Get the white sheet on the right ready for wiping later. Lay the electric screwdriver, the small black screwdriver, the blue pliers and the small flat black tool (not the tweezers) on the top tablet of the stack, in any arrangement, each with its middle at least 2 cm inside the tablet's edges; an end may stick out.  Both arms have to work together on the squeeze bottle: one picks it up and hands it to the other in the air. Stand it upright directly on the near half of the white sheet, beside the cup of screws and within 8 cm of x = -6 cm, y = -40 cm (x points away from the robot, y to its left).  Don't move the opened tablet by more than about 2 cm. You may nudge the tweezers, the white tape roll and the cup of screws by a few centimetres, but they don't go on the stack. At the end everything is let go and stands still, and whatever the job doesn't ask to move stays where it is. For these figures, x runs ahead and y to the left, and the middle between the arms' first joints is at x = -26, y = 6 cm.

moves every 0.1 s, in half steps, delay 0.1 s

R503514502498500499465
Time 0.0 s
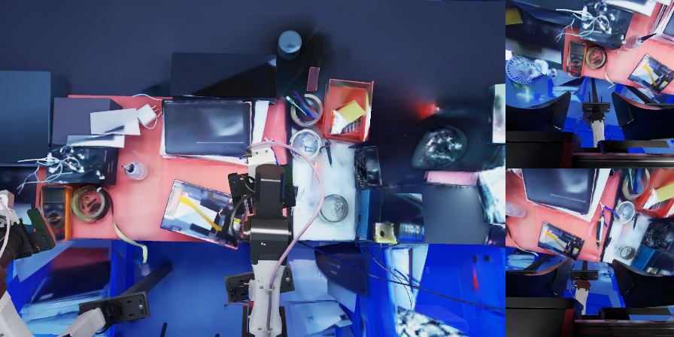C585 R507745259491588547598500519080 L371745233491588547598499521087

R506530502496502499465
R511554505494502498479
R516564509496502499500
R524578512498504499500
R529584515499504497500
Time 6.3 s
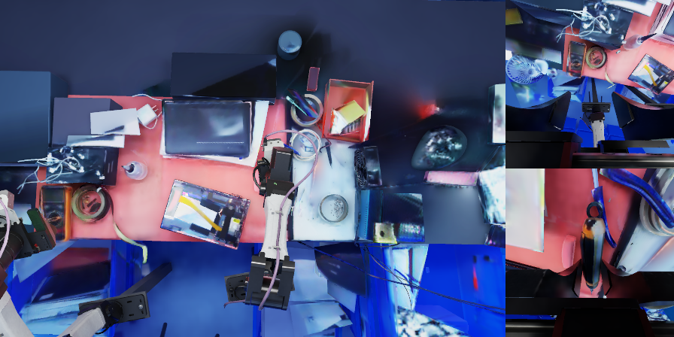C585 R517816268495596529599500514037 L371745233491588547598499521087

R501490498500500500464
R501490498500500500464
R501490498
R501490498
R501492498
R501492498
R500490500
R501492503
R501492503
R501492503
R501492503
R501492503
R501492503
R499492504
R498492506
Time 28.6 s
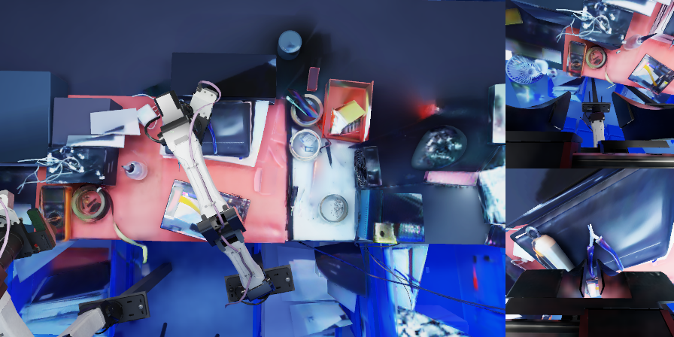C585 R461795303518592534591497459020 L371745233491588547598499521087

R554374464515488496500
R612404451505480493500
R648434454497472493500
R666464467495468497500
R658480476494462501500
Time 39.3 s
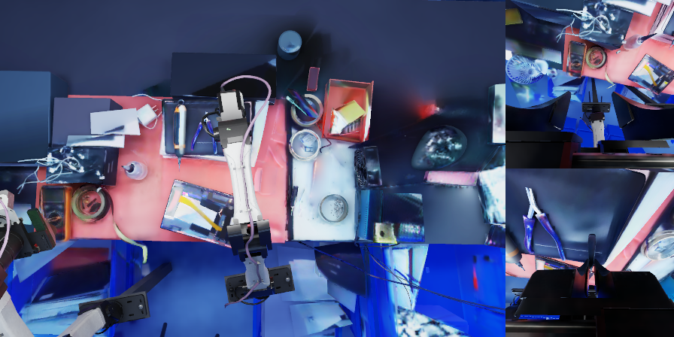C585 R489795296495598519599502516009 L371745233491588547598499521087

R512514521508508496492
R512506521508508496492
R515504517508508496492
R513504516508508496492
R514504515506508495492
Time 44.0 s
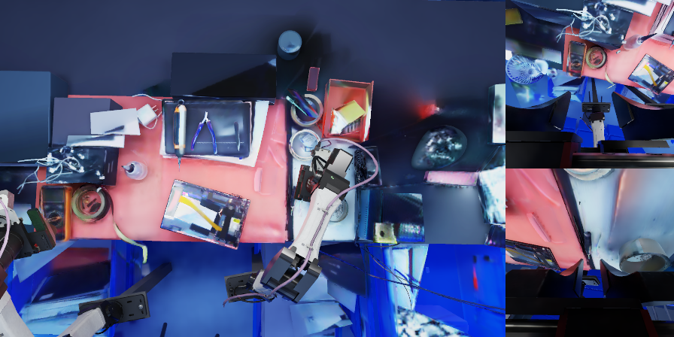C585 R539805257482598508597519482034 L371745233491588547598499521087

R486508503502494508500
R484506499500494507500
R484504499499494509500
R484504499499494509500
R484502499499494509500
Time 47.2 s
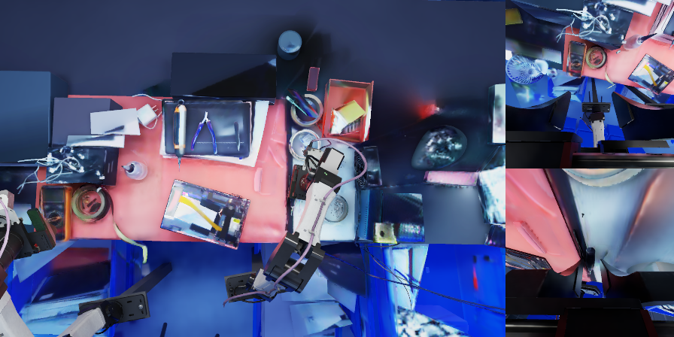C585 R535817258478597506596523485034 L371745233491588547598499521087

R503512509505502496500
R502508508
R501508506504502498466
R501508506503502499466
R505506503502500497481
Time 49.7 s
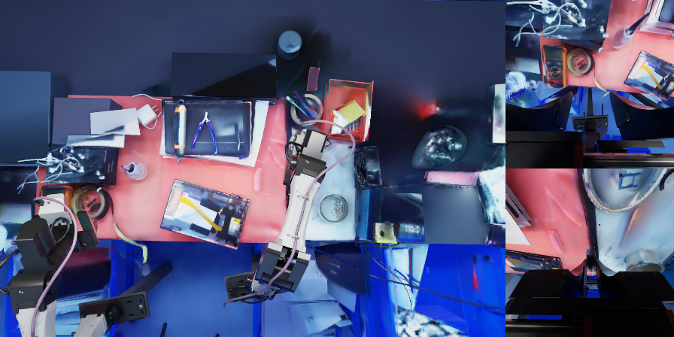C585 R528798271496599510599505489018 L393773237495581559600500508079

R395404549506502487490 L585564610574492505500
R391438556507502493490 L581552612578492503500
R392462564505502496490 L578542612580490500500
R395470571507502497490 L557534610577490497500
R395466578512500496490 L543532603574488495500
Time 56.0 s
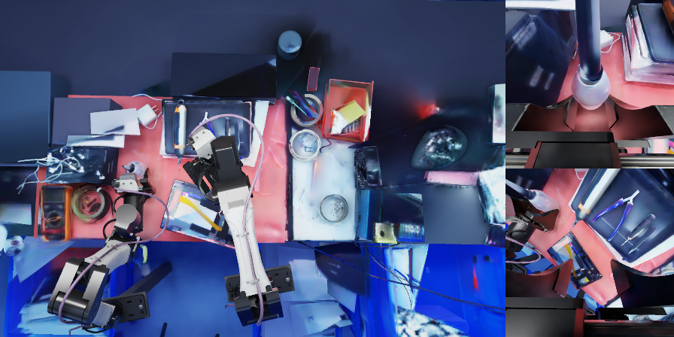C585 R470776272445576534568517572080 L412812276492528596600501508053

R444462451554416542500
R442468447554416542500
R438476445548418543500
R436484441541420543500
R436490446532426542500
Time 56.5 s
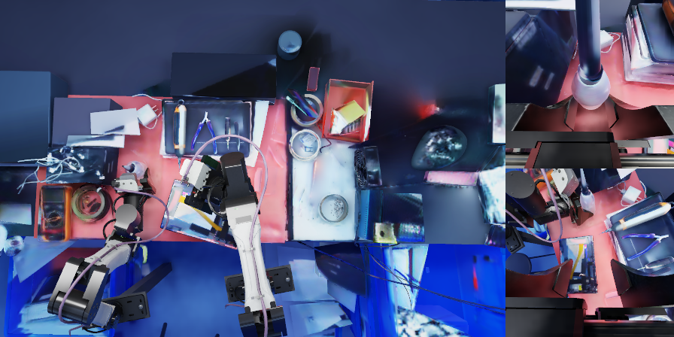C585 R461774261419556516524509597080 L412812276492528596600501508053

R436500446521432539500
R442516447509442533500
R446524448501448527500
R458516456500460524500
R463508465500468522500
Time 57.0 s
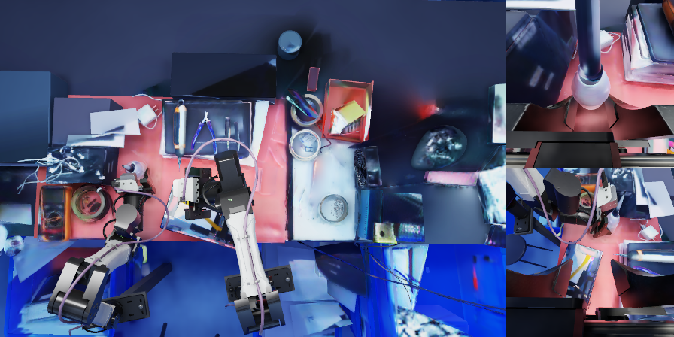C585 R452778254410543490489501599080 L413812276492528596600501508053

R473498476501476520500
R476494481500482517500
R483492486497488515500
R486490488496492512500
R488492489495494511500
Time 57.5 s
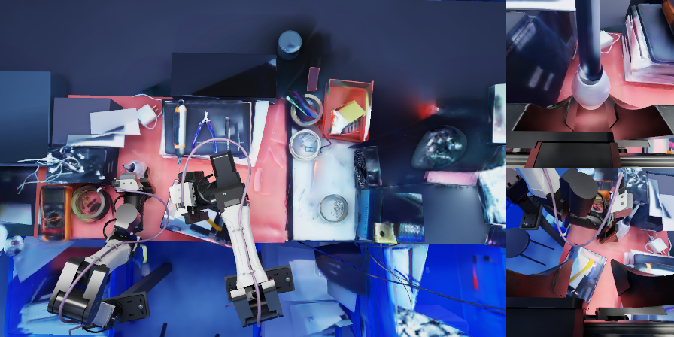C585 R450778252410540484482498598080 L413812276492528596600501508053

R488492492495494511500
R488492492495494511500
R488492492495496511500
R491494492494496508500
R495496494495498507500
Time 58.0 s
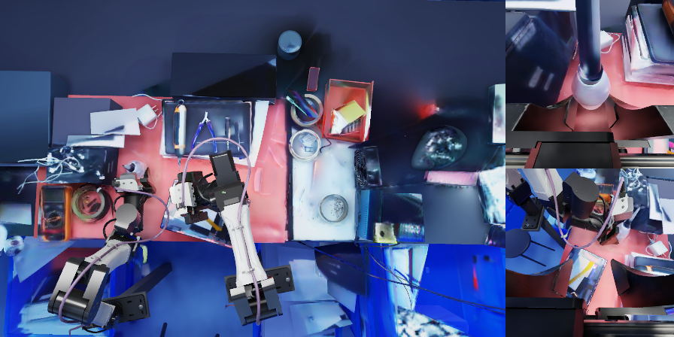C585 R449777251409537482480498598080 L413812276492528596600501508053

R496500495
hold
hold
hold
R502504501
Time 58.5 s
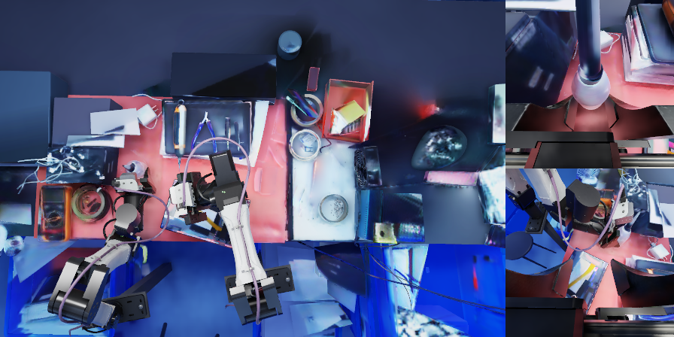C585 R448777251408535481479500598080 L413812276492528596600501508053

R502504501
R502504501
R502504501
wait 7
L499484494
L501468488500504500490
L506440477500508500490
L513416467501510498490
L523422460500532500490
L531452456496550502490
L544488448491572506490
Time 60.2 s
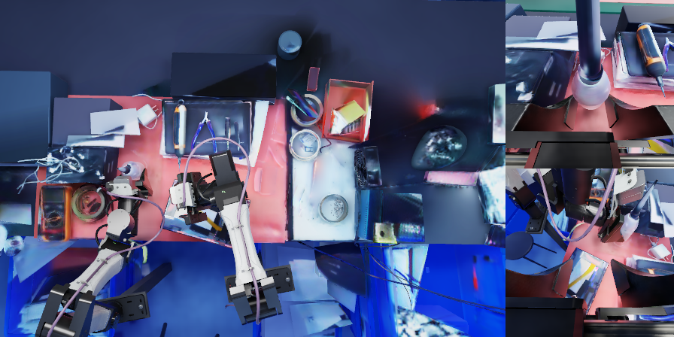C585 R448777251408535481479500598080 L416796273506524597600498494053

L552504443488582506490
L565500438491592506490
L579490435498598503490
L583486429499602502490
L583484426500604500490
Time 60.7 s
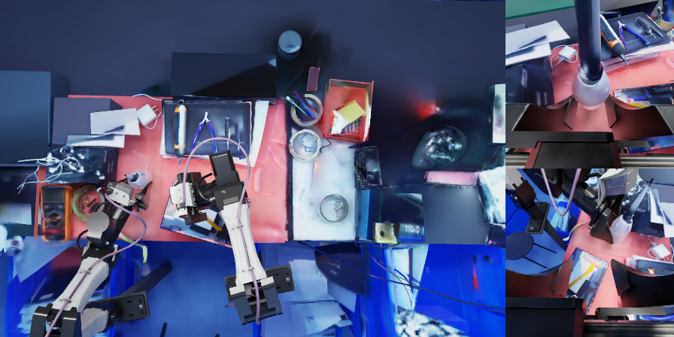C585 R448777251408535481479500598080 L423797265547529583588498452053

L583478426503602499490
L581466429507600497490
L571472430507592497490
L558486431502582497490
L544500436498568496490
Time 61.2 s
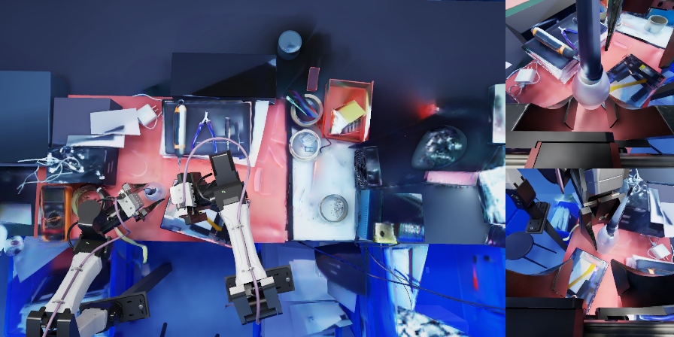C585 R448777251408535481479500598080 L435792256583527548550501413053

L537510440492558497490
L528510446491548496490
L523506453491540496490
L520506458492532494490
L517506461489526495490
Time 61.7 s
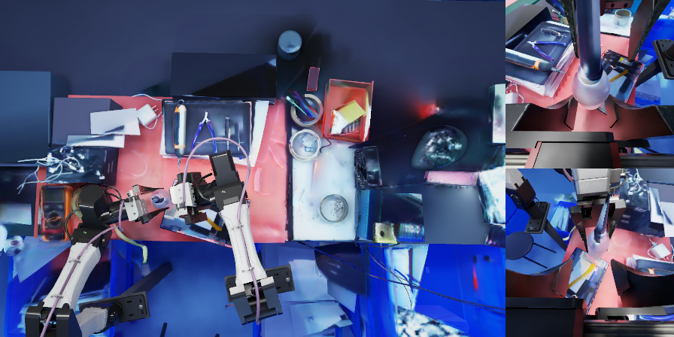C585 R449777251408535481479500598080 L439792251592528526526502404053

L512506465489518495490
L509502472490514493490
L508502474490512493490
L509500477490510493490
L508500478490510493490
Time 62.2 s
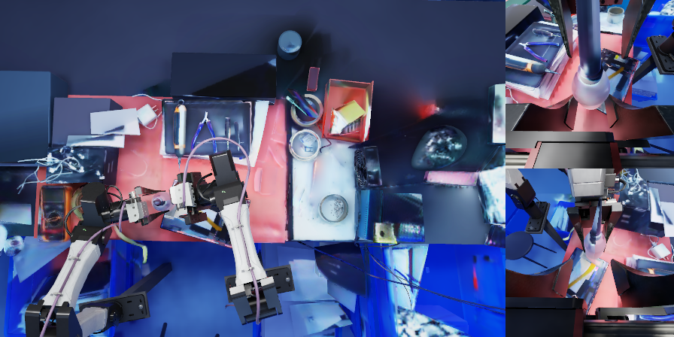C585 R449777251408535481479500598080 L440793249593528522522501403053

L507500483492508494490
L506500487493506495490
L503498492
L502498497
hold
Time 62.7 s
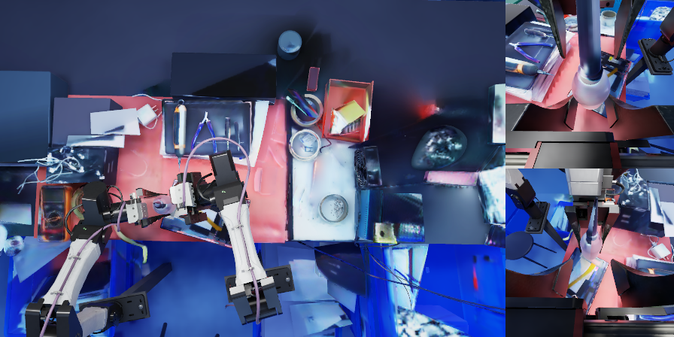C585 R449777251408535481479500598080 L440793247595527518519497402053

hold
hold
R483504496
R467508492
R449510489
R438500491506500502500
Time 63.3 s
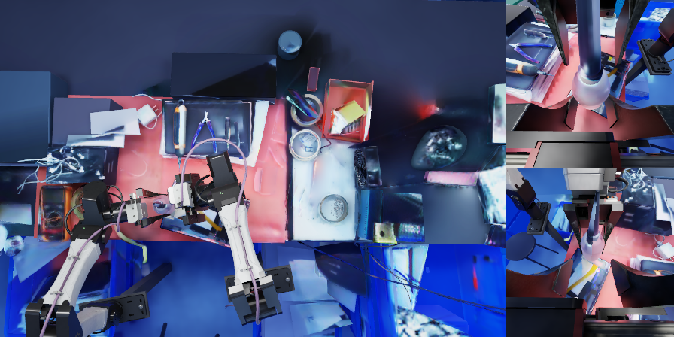C585 R445781248409536478479505598080 L441793247595526518519497402053

R442490499509502504500
R449480506514504505500
R463472511515504506500
R473470511515504506500
R483470510513504506500
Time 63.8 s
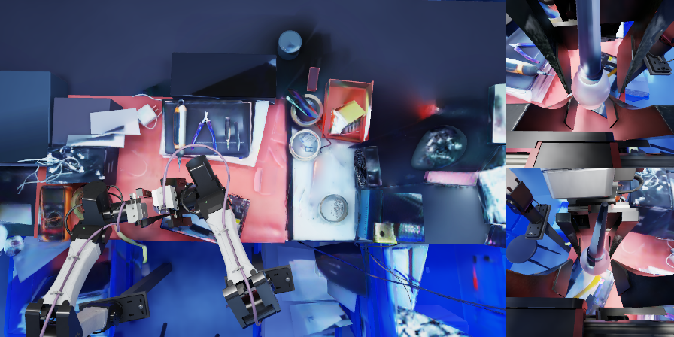C585 R437784247410537478479506598080 L441793247595526518519497402053

R488470506513502506500
R492470504513500506500
R493470503513500506500
R494472501514500505500
R494472501514500505500
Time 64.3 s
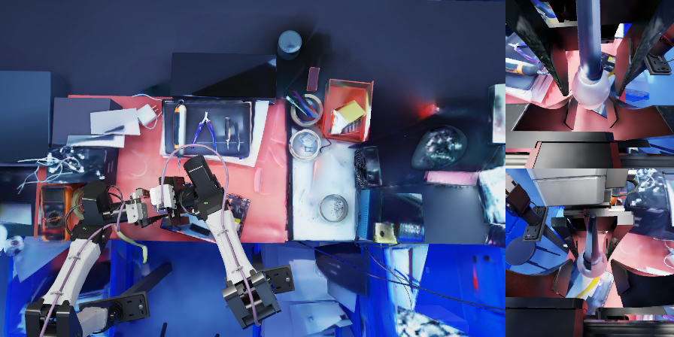C585 R436784247409536479480506598080 L441793247595526518519497402053

R496474502511498505460
R498484503508500503460
R498496503503500502460
R498496499502498501460
R500496500502498501460
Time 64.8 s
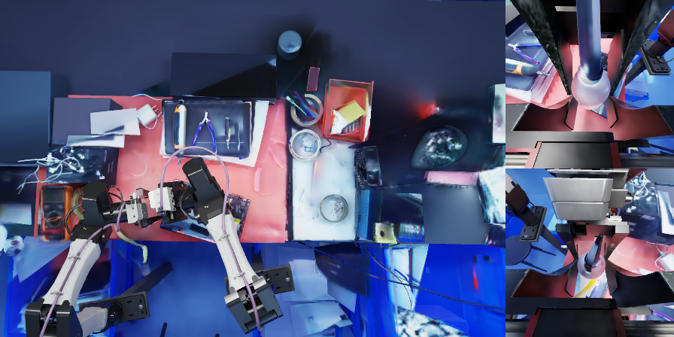C585 R435781248409536481480501598054 L441793247595526517519497402053

R498496499502500501460
R498496499
hold
hold
hold
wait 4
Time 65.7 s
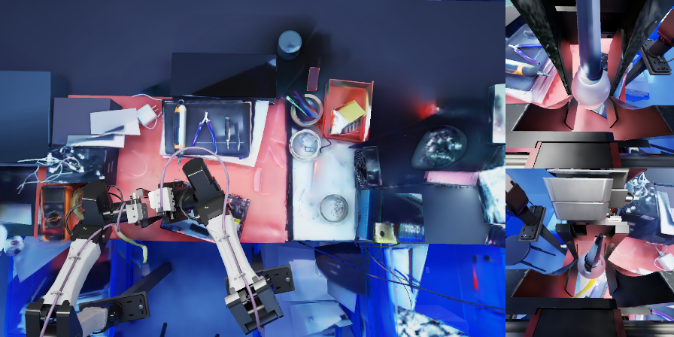C585 R435781248409536482480500598054 L441792247595526517519498402053

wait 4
L497502501500498500527
L497502501500498500527
L498502499500498500525
R503500502 L499502497
R505502503 L499502494
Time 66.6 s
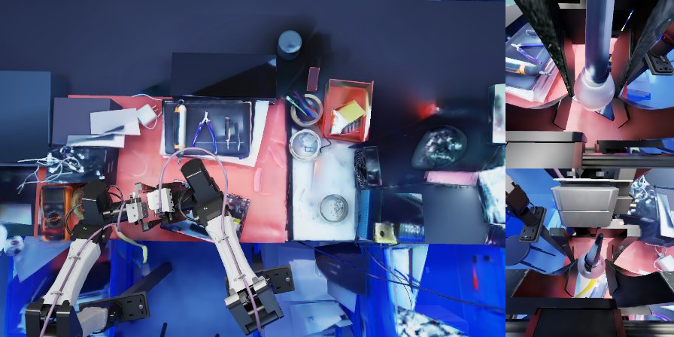C585 R435780247409536481480499598054 L440792248594527519520498402079

R505502503 L500502493
R503502502 L500502493
R519500504497504501490 L485502490
R536498508497508501490 L469502486
R564498510496516502490 L444502478
R583498506496520502490 L424498472
R608500502494532501490 L415486468498502499500
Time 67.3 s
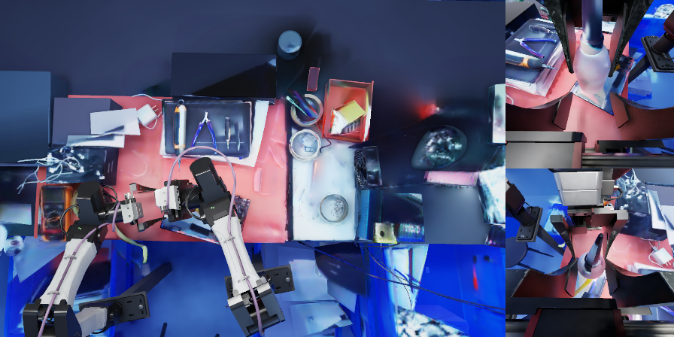C585 R442780251407535490489499599054 L433794248593528522523498403079

R624502501494542501490 L419476463498502499500
R642508499494556501490 L433476456493494500500
R650510497494562501490 L449476450487486501500
R654512499492566502490 L457468453486478503500
R654514502489568502490 L456458458490472508500
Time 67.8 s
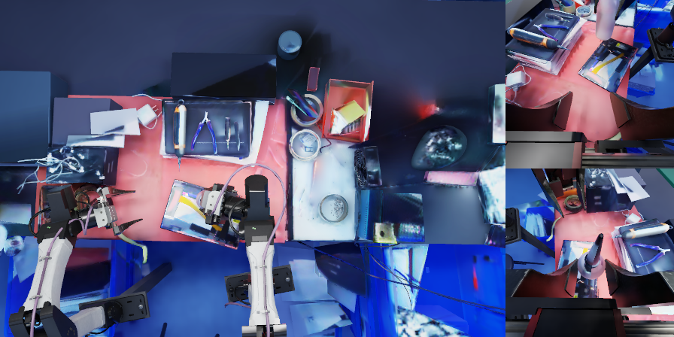C585 R473779254411534529529495595054 L418790246590531530531502405079

R654520499488568504490 L455462459487468508500
R653522494488566506490 L456472462483468507500
R649522492491564506490 L462482467479470505500
R648518493493564507490 L466486469479472505500
R644518495494562505490 L473492469481476504500
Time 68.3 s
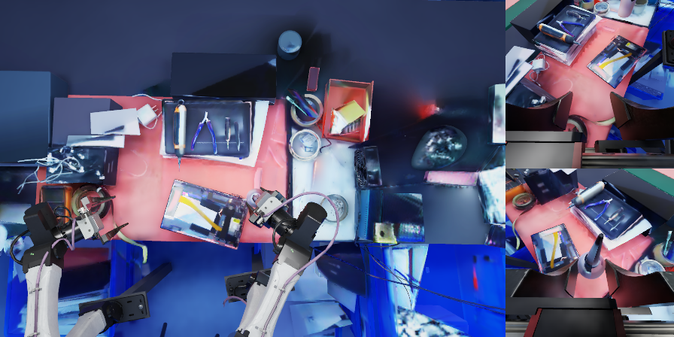C585 R508781256437534570574498567054 L409782243580537547549505413079

R645516498495564507490 L476494468482480502500
R636516504497560505490 L482498470483484500500
R634520510497558505490 L488500472483486500500
R613530513496552502490 L494500474486490500500
R596540513496550502490 L495498475488492499500
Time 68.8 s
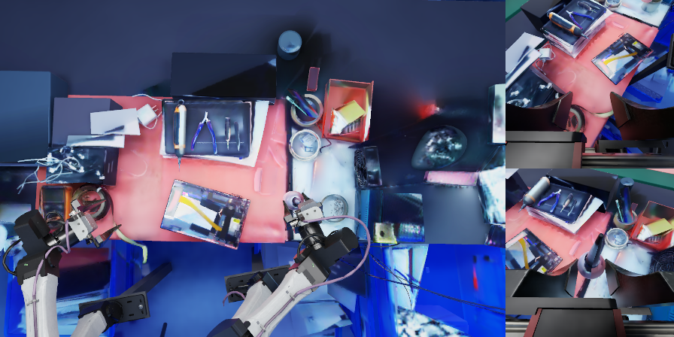C585 R534782255468533589594500534054 L405780242575541552556502418079

R571550510496534502490 L497498476491494499500
R560556508497524501490 L500500478491496499500
R549560507497516498490 L502500480492498497500
R535566505498510496490 L502502480492498497500
R525558505499508494490 L502500480492498497500
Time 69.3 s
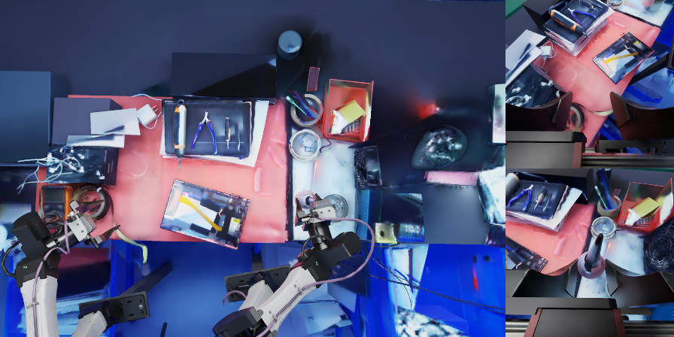C585 R540792256477533591597503523054 L404780241574542553558502418079

R524552504499508494490 L503500482492498497500
R522538503500508493490 L503502485
R522528503500508493490 L503504492
R520520502499508494490 L501504496
R520518502498508496490
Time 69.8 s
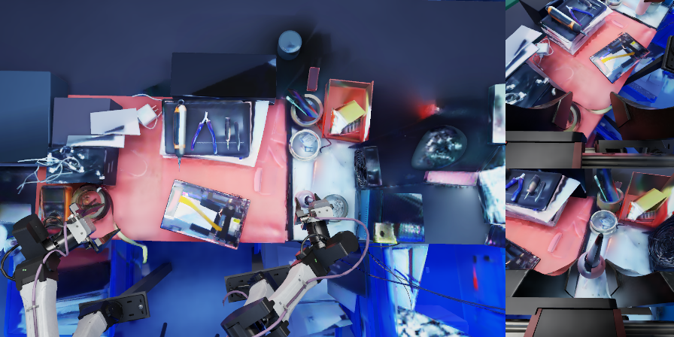C585 R541798256478532592597501523054 L405780239574543552558498419079

R519518501496508499490
R516518499494508501490
R514518497494508501490
R514518497494506501490
R513516499496506499490
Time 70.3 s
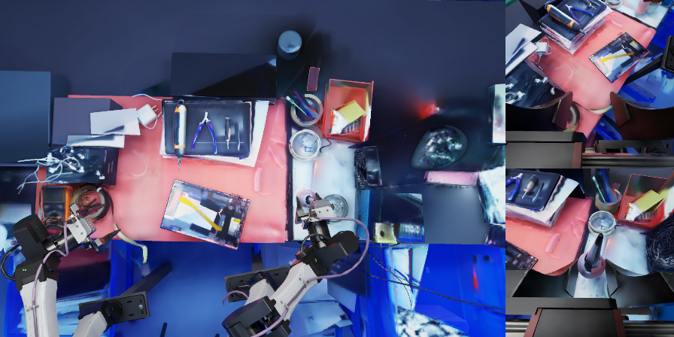C585 R542799256480533592598501521054 L405780239574543552559498419079

R508512498496504499490
R506504499
hold
hold
hold
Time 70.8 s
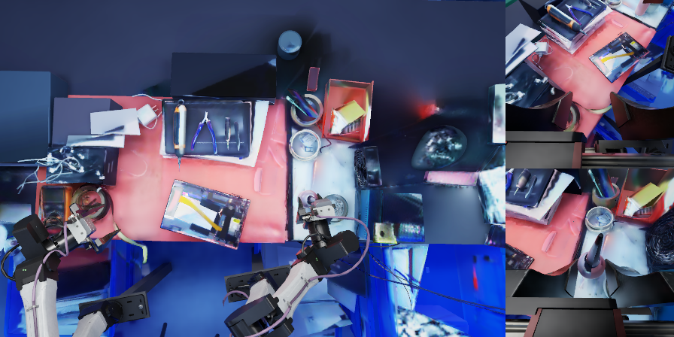C585 R543800256481534592598501519054 L405780239574543552559498419079

hold
R500502500
R500504500
R500504500500500500528
R500502500501500498528
R500500500501500498525
hold
R497504498
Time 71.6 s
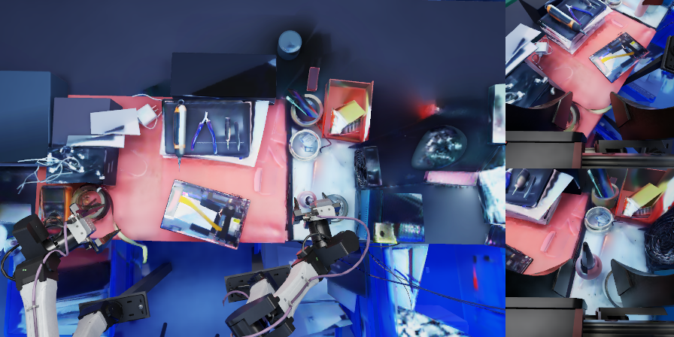C585 R544800256482534592598500519080 L405780239574543552559498419079

R497504498
R497504498
R500494483
R504484469
R504468445497502501500
R499448431499500502500
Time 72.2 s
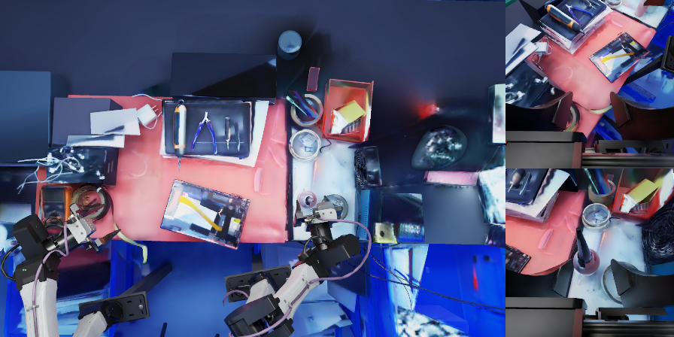C585 R546800252486536592599500515080 L405780239574543552559498419079

R485422431494504501500
R465412434488510504500
R442418450484512509500
R441430459481514514500
R452454467479516517500
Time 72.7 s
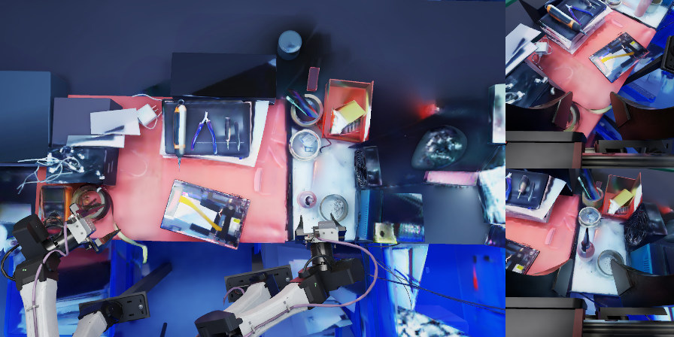C585 R545783241497538592599492507080 L405780239574543552559498419079

R461468473479518520500
R466480479483514517500
R473482483485510514500
R481486489489508512500
R486488493492504509500
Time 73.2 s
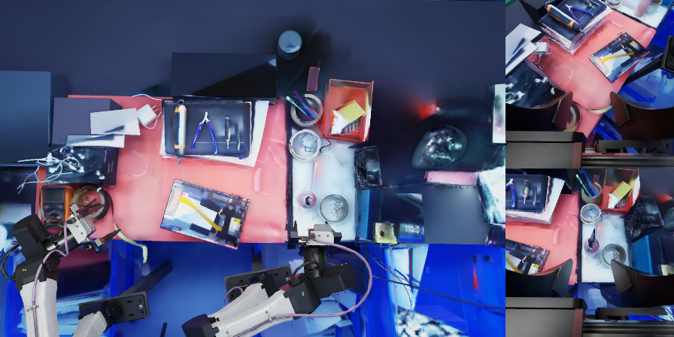C585 R542780238501545589600498500080 L405780239574543552559498419079

R485490494495502507500
R486486495
R487486498
R488484499
R491486499
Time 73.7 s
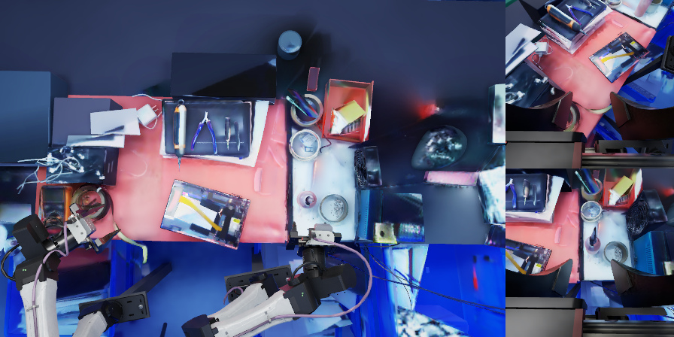C585 R541779238501546589600500499080 L405780239574543552559498419079

R494492498
R497498498
R498502499
hold
hold
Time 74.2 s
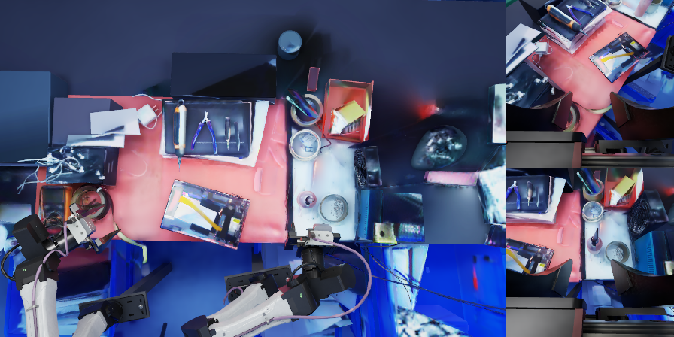C585 R540778237501547588600501499080 L405780239574543552559498419079

hold
hold
hold
hold
hold
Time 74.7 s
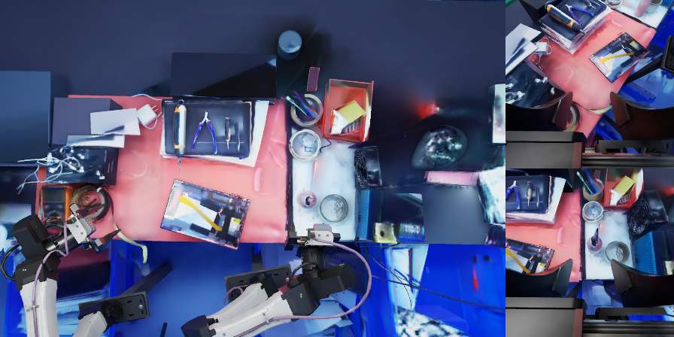C585 R540778237501547588600501499080 L405780239574543552559498419079

hold
hold
hold
hold
hold
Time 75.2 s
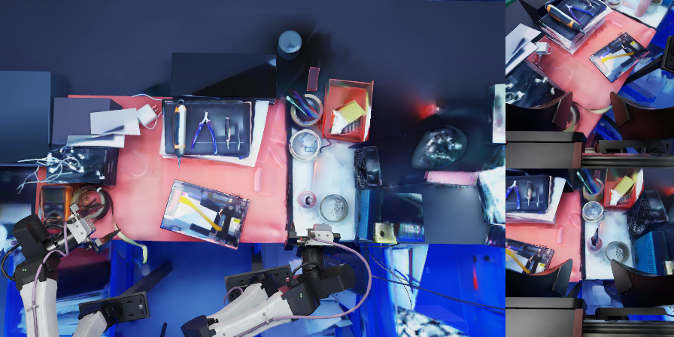C585 R540778237501547588600501499080 L405780239574543552559498419079

hold
hold
hold
hold
hold
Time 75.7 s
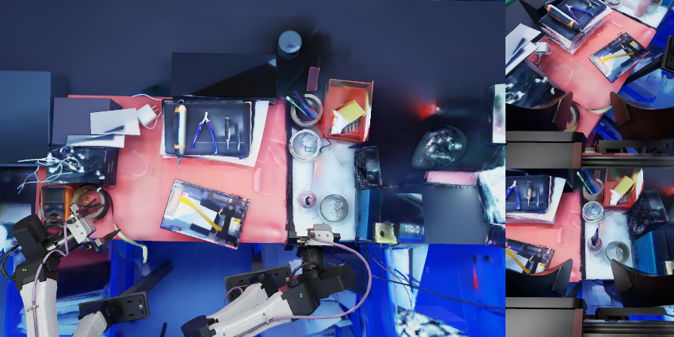C585 R540778237501547588600501499080 L405780239574543552559498419079

done
